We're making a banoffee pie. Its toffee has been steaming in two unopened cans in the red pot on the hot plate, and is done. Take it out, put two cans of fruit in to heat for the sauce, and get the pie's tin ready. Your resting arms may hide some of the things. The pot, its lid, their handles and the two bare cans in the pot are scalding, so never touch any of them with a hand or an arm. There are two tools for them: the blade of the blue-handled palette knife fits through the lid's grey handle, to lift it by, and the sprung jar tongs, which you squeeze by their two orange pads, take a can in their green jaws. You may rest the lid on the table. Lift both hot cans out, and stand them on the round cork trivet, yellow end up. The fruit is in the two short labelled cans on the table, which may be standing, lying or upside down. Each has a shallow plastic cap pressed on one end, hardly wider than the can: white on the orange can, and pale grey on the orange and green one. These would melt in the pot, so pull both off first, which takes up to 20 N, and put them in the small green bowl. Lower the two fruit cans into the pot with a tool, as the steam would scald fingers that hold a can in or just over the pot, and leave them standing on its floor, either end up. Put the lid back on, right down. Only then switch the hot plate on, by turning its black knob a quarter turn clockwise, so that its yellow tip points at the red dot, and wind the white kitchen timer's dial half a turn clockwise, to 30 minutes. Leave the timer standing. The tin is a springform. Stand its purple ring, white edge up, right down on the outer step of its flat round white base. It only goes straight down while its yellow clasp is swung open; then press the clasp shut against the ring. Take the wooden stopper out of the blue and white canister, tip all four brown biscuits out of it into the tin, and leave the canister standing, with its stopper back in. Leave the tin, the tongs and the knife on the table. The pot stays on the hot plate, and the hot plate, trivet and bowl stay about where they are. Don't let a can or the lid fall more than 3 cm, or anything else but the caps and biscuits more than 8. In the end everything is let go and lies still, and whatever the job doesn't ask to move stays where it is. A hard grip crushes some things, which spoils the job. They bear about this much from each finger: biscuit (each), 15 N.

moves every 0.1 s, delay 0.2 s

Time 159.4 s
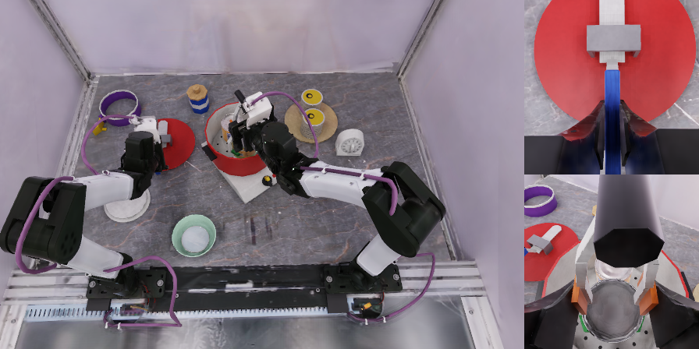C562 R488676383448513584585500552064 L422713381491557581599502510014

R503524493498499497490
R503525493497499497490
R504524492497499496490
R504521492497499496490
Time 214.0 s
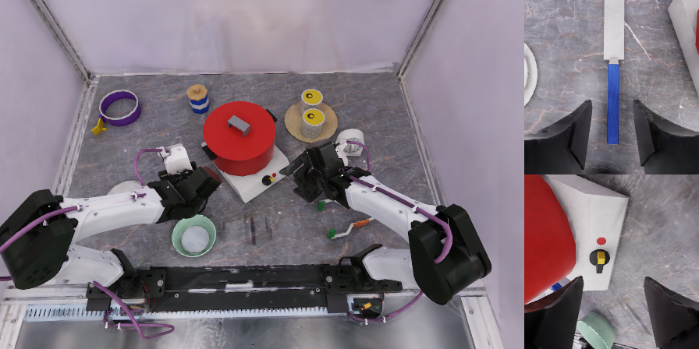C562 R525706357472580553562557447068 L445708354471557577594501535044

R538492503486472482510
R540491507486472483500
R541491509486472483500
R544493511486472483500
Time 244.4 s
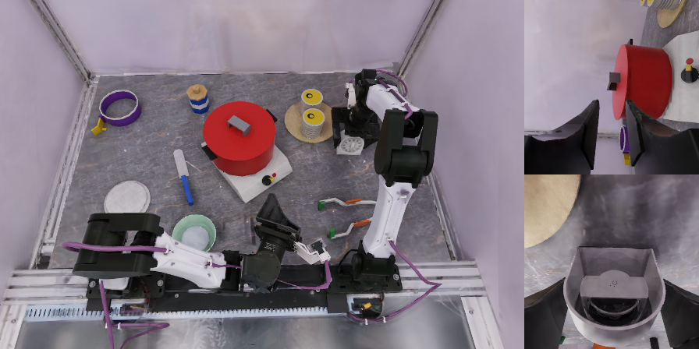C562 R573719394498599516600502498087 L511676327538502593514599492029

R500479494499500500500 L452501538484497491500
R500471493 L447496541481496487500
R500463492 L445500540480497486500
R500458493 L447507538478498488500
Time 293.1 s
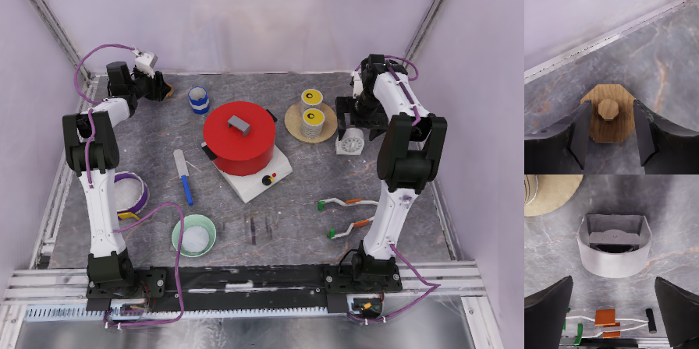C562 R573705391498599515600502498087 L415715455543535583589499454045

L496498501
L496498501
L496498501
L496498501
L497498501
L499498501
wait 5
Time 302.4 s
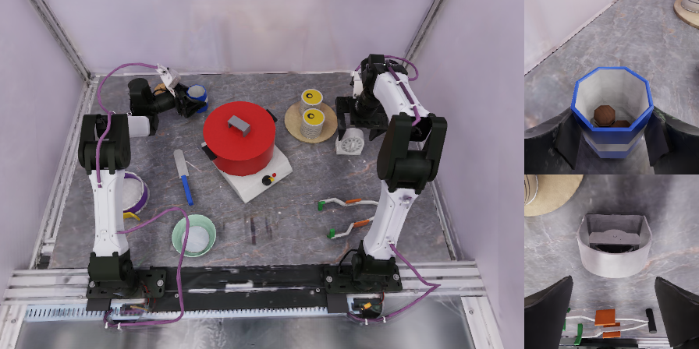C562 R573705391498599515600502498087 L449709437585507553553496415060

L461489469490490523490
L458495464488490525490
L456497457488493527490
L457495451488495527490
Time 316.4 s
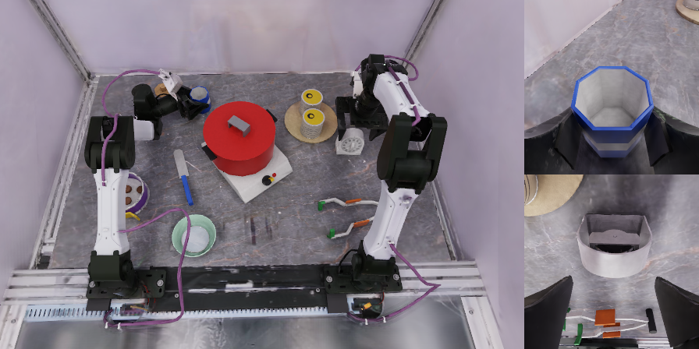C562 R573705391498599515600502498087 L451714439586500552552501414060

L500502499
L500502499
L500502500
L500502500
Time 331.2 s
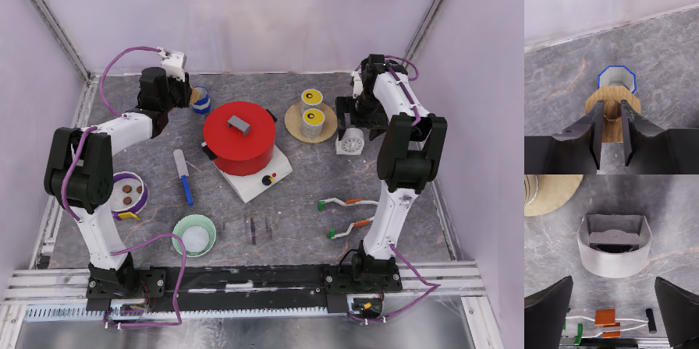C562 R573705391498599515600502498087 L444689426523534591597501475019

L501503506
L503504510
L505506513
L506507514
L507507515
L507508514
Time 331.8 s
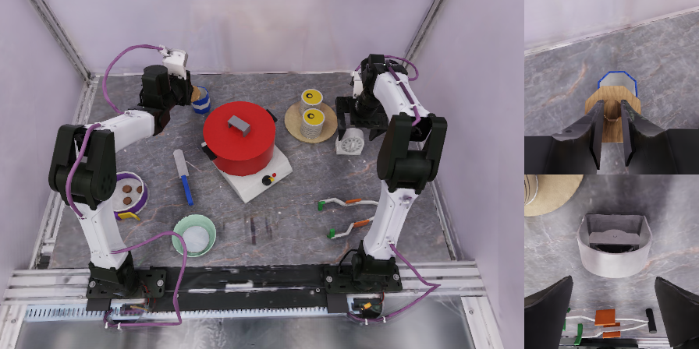C562 R573705391498599515600502498087 L445690430523533591597501475019

L506507513
L504506508
L503507506
L503507505
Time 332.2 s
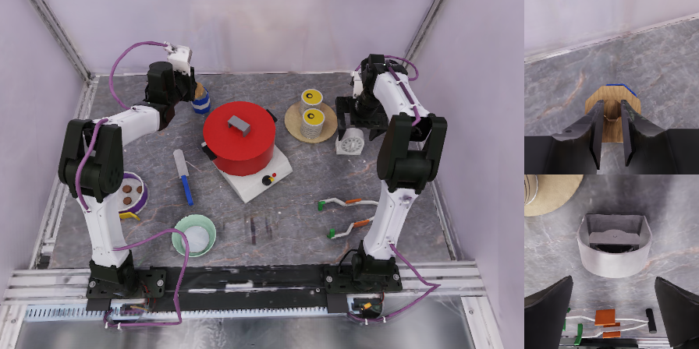C562 R573705391498599515600502498087 L447691435523532592597501475019

L503507506
L503508505
L503509504
L503509504
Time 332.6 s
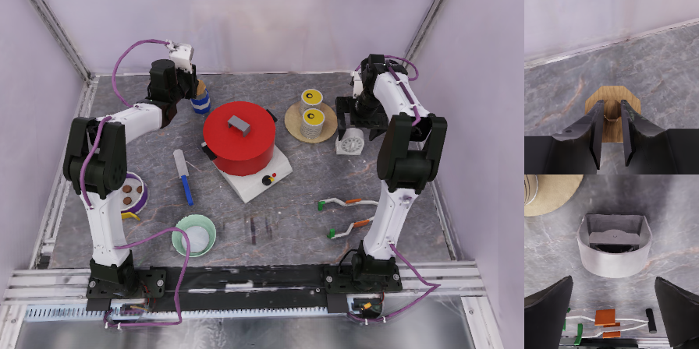C562 R573705391498599515600502498087 L447691438523531592597501475019

L503509503497500501490
L502508500497500501490
L501508498497500501490
L500507497497500501490
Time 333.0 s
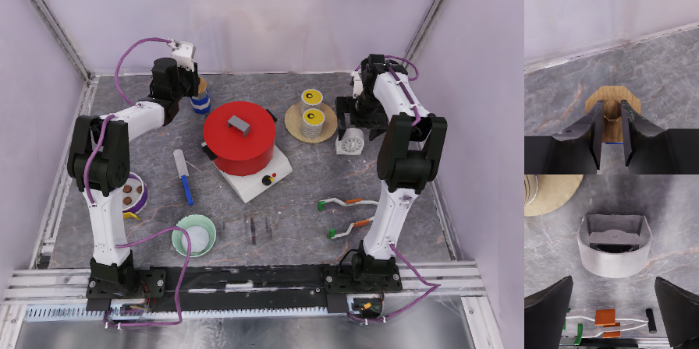C562 R573705391498599515600502498087 L448692440523531592597501475019

L499507497497500501490
L500507497497500501490
L500506497497500501490
L500506498
L500504498
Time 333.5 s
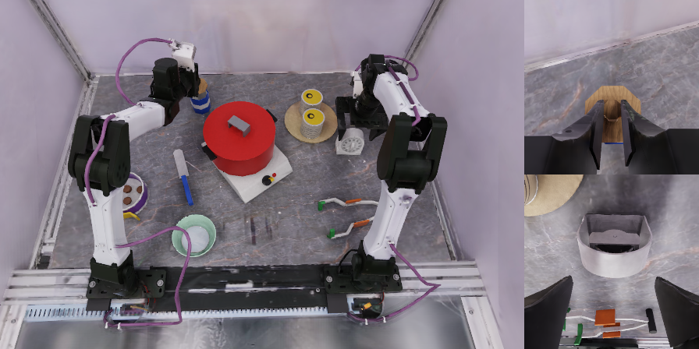C562 R573705391498599515600502498087 L448692440523532592597501475019

L500502499
hold
hold
hold
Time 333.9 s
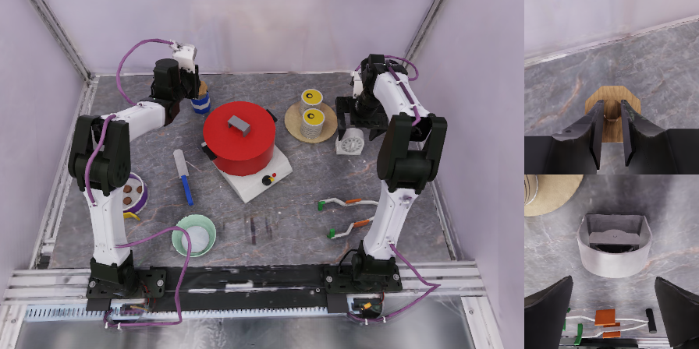C562 R573705391498599515600502498087 L448694439523534591597501475019

L500501501
L500503501500500500490
L500506501499500500490
L500509501
L500507501
L500506501499500500490
L500506501
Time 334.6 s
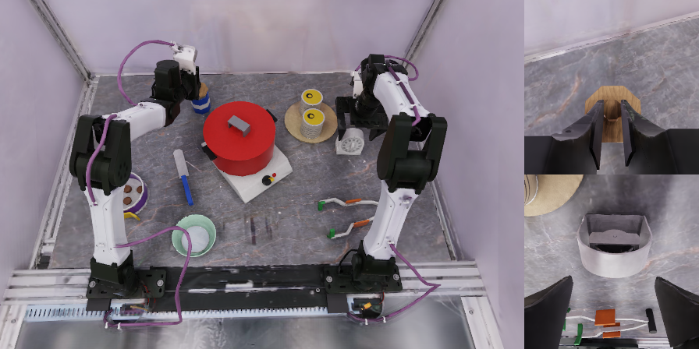C562 R573705391498599515600502498087 L448696439523535591597501475019

L500505501
L500505501499500500490
L500505501
L500503501
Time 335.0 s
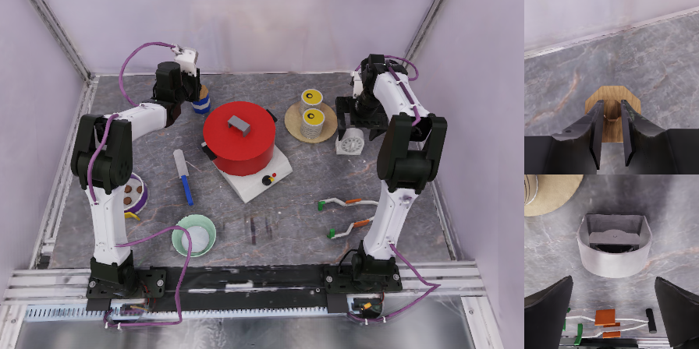C562 R573705391498599515600502498087 L448698439523537590597501475019

L500503500
L500503500
L500503500
L500503500
L500503500
L500503500
L500503500
L500502500
L500502500
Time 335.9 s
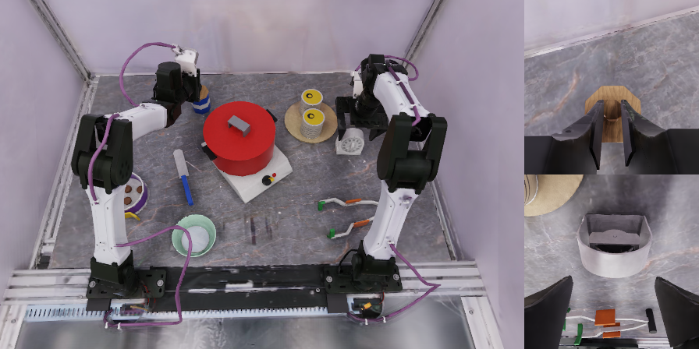C562 R573705391498599515600502498087 L449699439523537590597501475019

L500502499
L500502499
L500502499
L500502499499500500527
L500502499499500500527
L500502499499500500525
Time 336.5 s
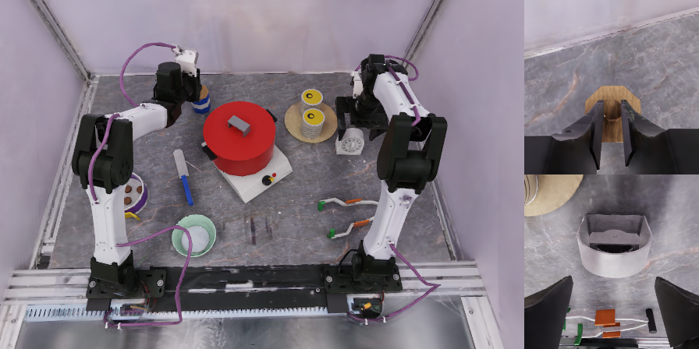C562 R573705391498599515600502498087 L449699440523536590597501475019

hold
L500497500
L500497500
L500497500
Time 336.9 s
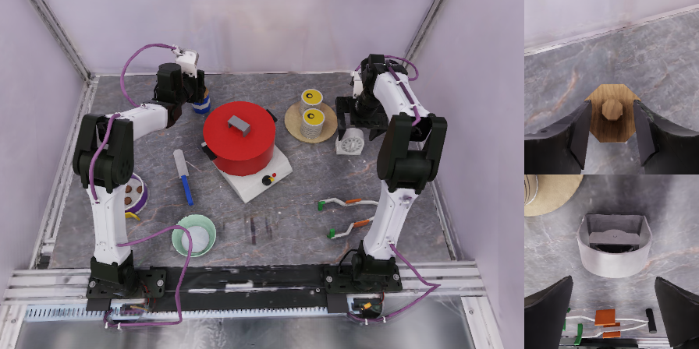C562 R573705391498599515600502498087 L449700439523537590597501475045

L500496500
L500496500
L500496500
L500496501
L500496501
L500496501
L500496501
L500496500
L500496501
L500496500
L500496501
L500496500
L500496501
L500493498
L499489496500500500500
L498480493499501500500
L498471490
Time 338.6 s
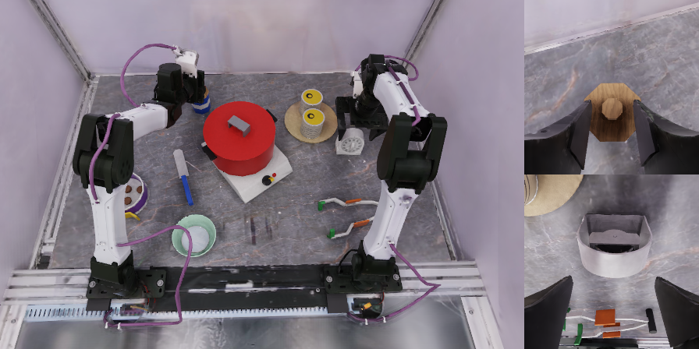C562 R573705391498599515600502498087 L449700439523538590597501475045

L490458483
L482450477
L471455463502501500500
L463469449
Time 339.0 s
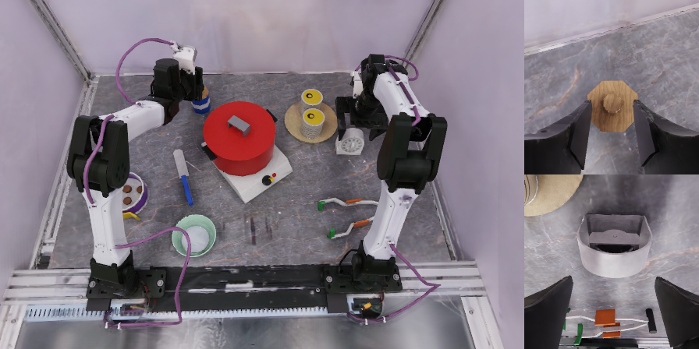C562 R573705391498599515600502498087 L448693437523538590597501475045

L455488440497501502500
L455496439496502502500
L462500447496502503500
L468501454497502503500
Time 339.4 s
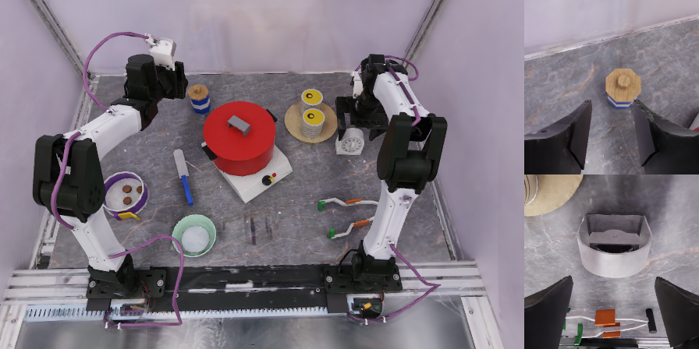C562 R573705391498599515600502498087 L438677423522534591597500477045

L481507472497503503500
L491515483496503503500
L497521491495503502500
L498524493494503502500
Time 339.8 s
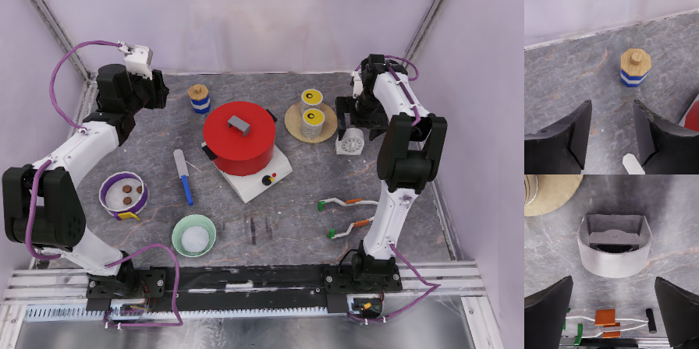C562 R573705391498599515600502498087 L429671411521533592598500478045

L497523494495503502500
L498522494495503503500
L498519495496502502500
L498513498497501502500
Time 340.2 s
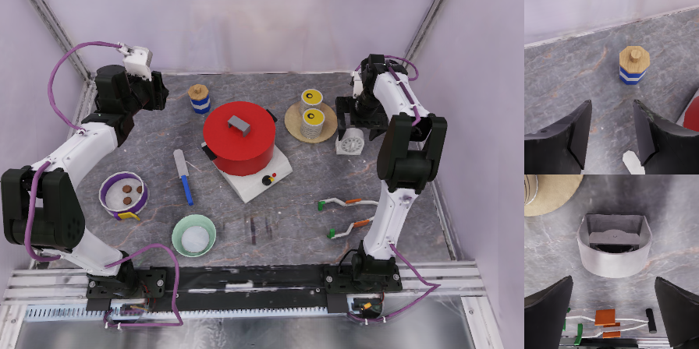C562 R573705391498599515600502498087 L429672410522534591597500476045

L499507500
L499504501
L500503501
L500503501
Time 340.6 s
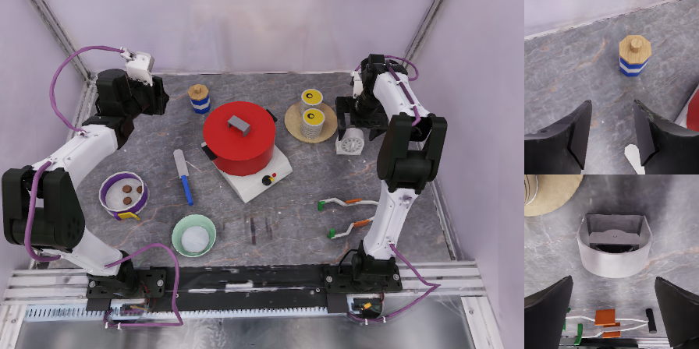C562 R573705391498599515600502498087 L429676409523537590597501475045

L500502501
hold
hold
hold
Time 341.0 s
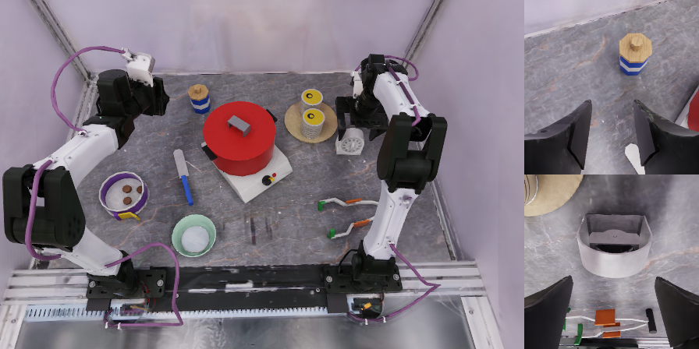C562 R573705391498599515600502498087 L429677409523538590597501475045

hold
L493505487496498500540
L487512473492496501540
L477518452487494502530
L471517437485492502500
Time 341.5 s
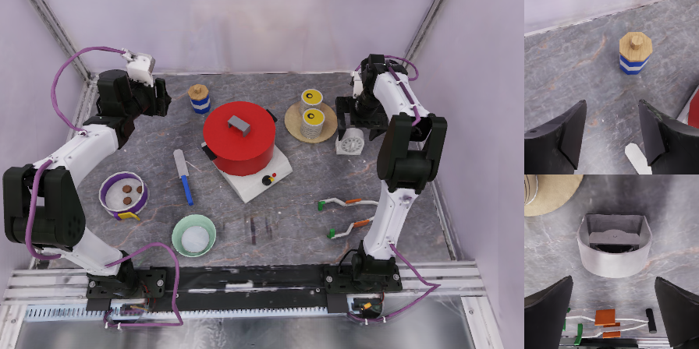C562 R573705391498599515600502498087 L428678408523539589597501475069

L467511431485491502500
L467512430485491503500
L467518429483491503500
L468525427481492503500
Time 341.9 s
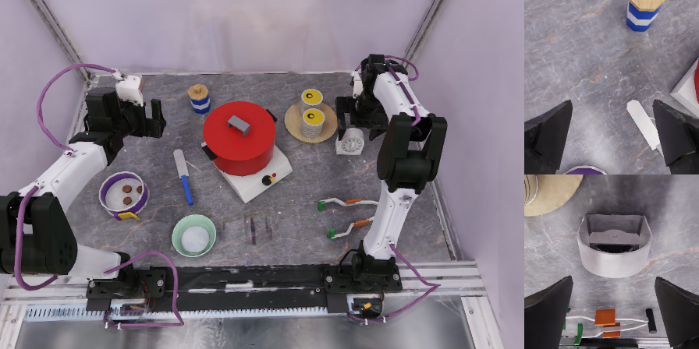C562 R573705391498599515600502498087 L421683391517552584598498481086

L468527426480492504500
L469526426479493504500
L470525426480494504500
L470525426480494504500
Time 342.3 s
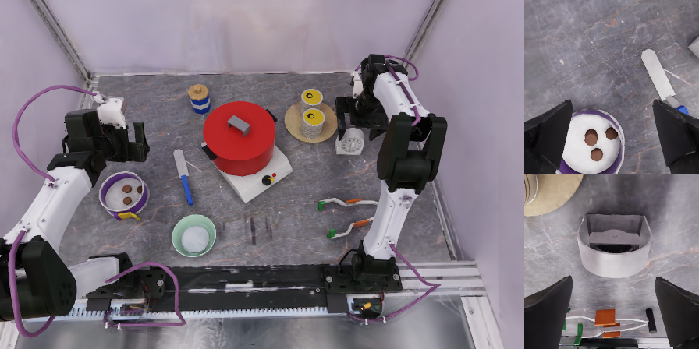C562 R573705391498599515600502498087 L410689368507566575600498492086

L475522436483494503500
L481518446486496501500
L492513466491499500500
L498510479494501499500
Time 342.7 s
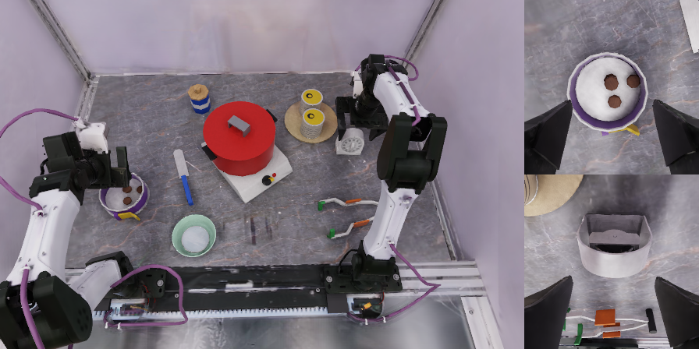C562 R573705391498599515600502498087 L400693352498575566600501501086

L504507489496503499500
L506504494498503499500
L505503495498503499500
L504503496
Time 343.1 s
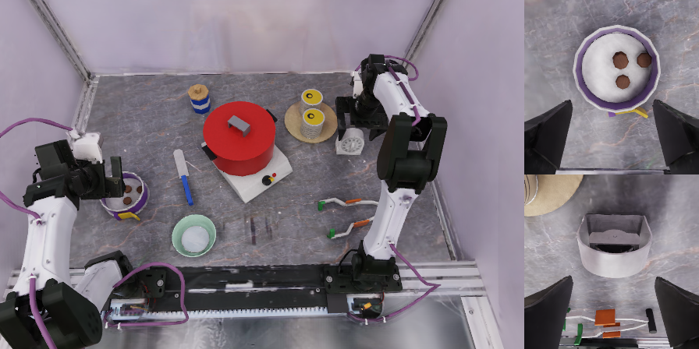C562 R573705391498599515600502498087 L398695346497579562600501504086

L504502496
L503501498
L502500499
hold
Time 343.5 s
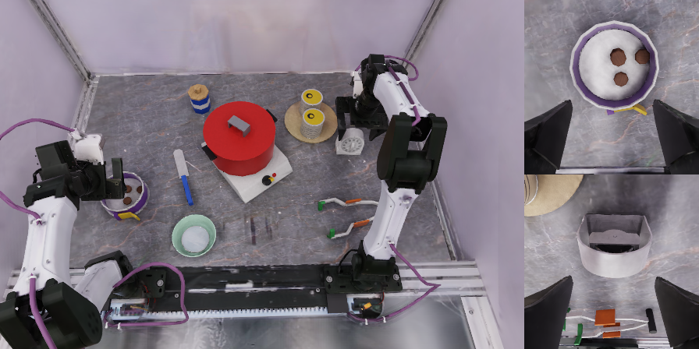C562 R573705391498599515600502498087 L399696345498580561600501502086

hold
hold
hold
hold
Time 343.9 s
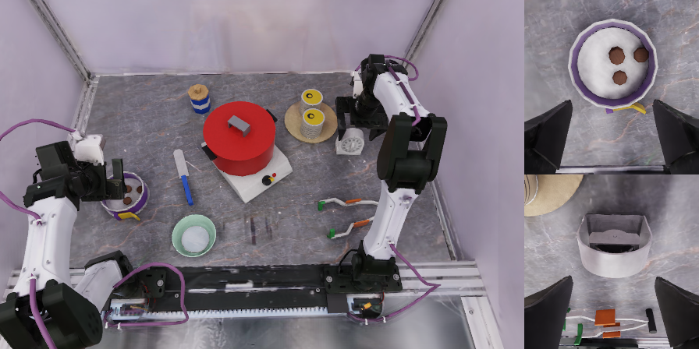C562 R573705391498599515600502498087 L399696345499580560600500502086

hold
hold
hold
hold
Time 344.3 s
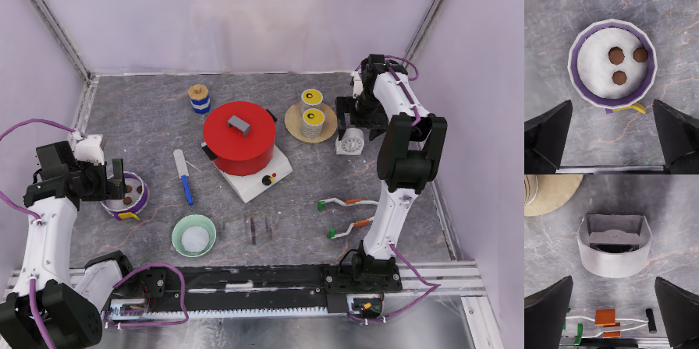C562 R573705391498599515600502498087 L399696345499580560600500501086

hold
hold
hold
hold
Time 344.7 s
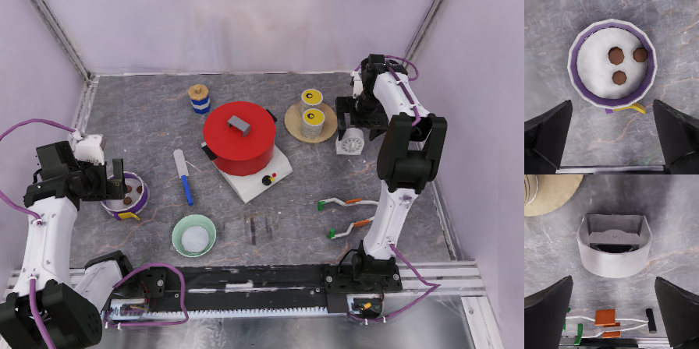C562 R573705391498599515600502498087 L399696345499580560600500501086

done
